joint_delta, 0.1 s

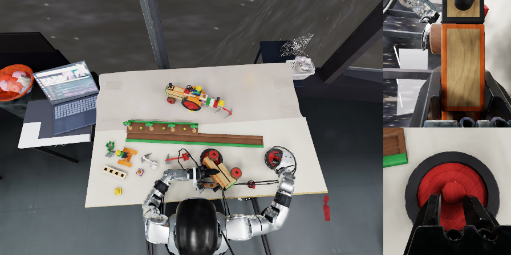R joints -10 -56 -24 15 39 58 16, 278 -424 37, 64 -19 -75, -28 -96 0, 25. L joints -32 24 -34 7 49 -52 -15, 214 -102 96, 2 -99 -10, -12 10 -99, 31. Camera 77 4 1031, 37 1 -93, -3 -100 -2

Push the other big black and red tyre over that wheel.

R500500500500500500500486 L501497496525531490530486
